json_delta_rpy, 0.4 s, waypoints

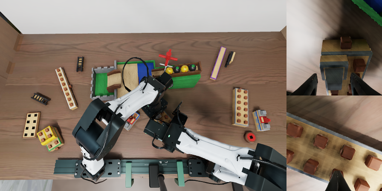R 161 -80 57, 30 -16 -94, -48 -88 0, 0. L 237 -15 65, -20 -17 -97, 62 -78 1, 38. Camera 60 37 806, 34 2 -94, 0 -100 -2

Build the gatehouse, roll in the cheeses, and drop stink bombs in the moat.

{"right": {"position": {"x": 0.2, "y": 0.2, "z": 0.2}}, "left": {"position": {"x": -5.2, "y": -2.6, "z": -18.6}, "rotation": {"roll": 0.1, "pitch": 0.0, "yaw": 0.0}, "grip": 0.41}}
